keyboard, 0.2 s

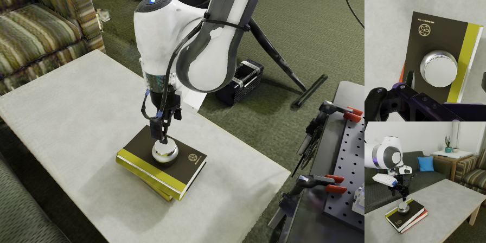R -29 545 453, 7 100 -3, -39 0 -92, 89. Camera 771, 0 75 67, 100 0 0

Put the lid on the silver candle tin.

> f1
